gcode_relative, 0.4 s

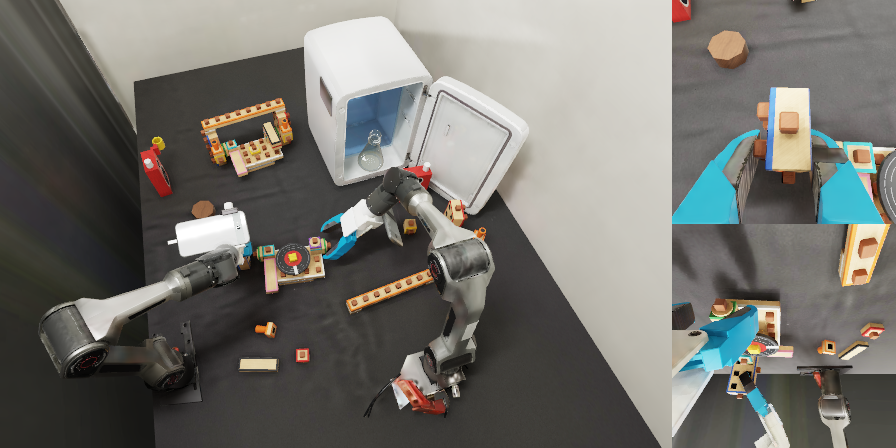R 320 -50 63, -7 50 -87, -99 -13 0, 68. L 297 190 91, 62 12 -77, 16 -99 -3, 41. Camera -191 -45 1030, 51 -3 -86, -3 -100 1

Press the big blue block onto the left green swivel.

T1 G91 G1 X0.0 Y0.0 Z0.0 A0.0 B0.0 C0.0 S67.7
T2 G91 G1 X0.1 Y0.1 Z0.5 A-0.2 B0.2 C0.0 S0.0
